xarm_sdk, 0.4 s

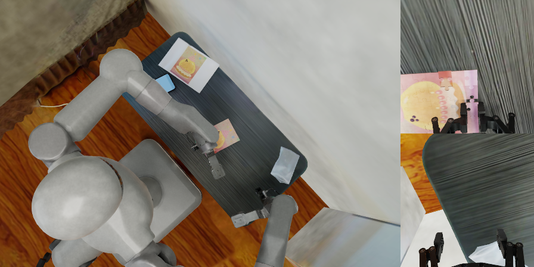R 377 -344 104, 0 0 -100, 23 97 0, 70. L 351 -32 18, 0 0 -100, -97 24 0, 14. Camera 263 -116 1330, 8 9 -99, 75 -66 0
right.set_servo_cartesian([376.6, -344.4, 104.2, 179.8, -0.1, 166.6])
right.set_gripper_position(841)
left.set_servo_cartesian([351.2, -31.8, 17.9, 179.9, 0.1, -103.6])
left.set_gripper_position(164)

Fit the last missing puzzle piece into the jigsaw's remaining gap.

right.set_servo_cartesian([376.6, -344.4, 104.4, 179.7, -0.1, 166.6])
right.set_gripper_position(850)
left.set_servo_cartesian([350.3, -31.2, 14.8, 179.8, 0.1, -103.7])
left.set_gripper_position(125)
